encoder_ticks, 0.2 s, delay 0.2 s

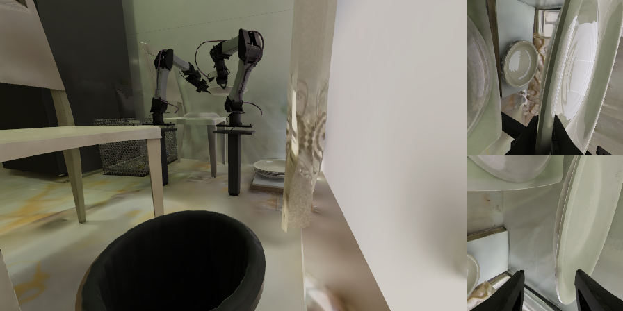R joints 49 57 60 -48 30 -65, 242 -98 634, 78 14 -61, 59 14 79, 40. L joints -6 104 94 -55 53 -32, 394 74 610, 17 -82 -54, 13 -53 84, 7. Camera -973 -550 456, 93 30 -23, 30 -95 0
2608,2696,2730,1503,2394,1303,40,1977,3229,3120,1422,2652,1687,7

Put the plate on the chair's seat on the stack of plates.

2559,2724,2687,1626,2349,1254,40,1977,3229,3120,1423,2652,1687,0
